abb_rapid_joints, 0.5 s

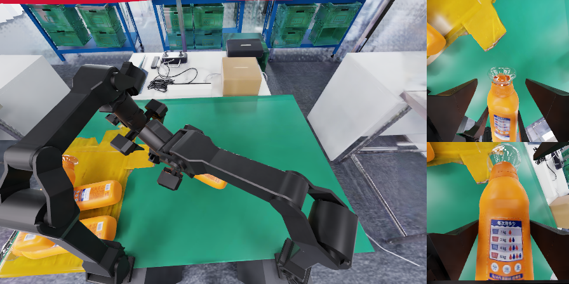R joints 55 101 86 -46 20 -16, 297 73 168, 54 18 -82, 79 -44 43, 79. L joints -10 103 104 -82 5 -66, 352 174 201, 14 -11 -98, 82 -55 18, 86. Camera 5 -26 641, 59 -1 -80, -2 -100 0
T_ROB_R: MoveAbsJ [54.9,101.4,86.5,-46.0,19.9,-16.4], vmax, fine, tool0;
T_ROB_R: g_MoveTo 78.7;
T_ROB_L: MoveAbsJ [-9.9,102.9,103.8,-81.8,4.5,-66.4], vmax, fine, tool0;
T_ROB_L: g_MoveTo 85.6;

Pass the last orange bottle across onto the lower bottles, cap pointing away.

T_ROB_R: g_MoveTo 38.1;
T_ROB_L: MoveAbsJ [-12.4,101.9,103.4,-81.8,6.0,-72.1], vmax, fine, tool0;
T_ROB_L: g_MoveTo 85.3;
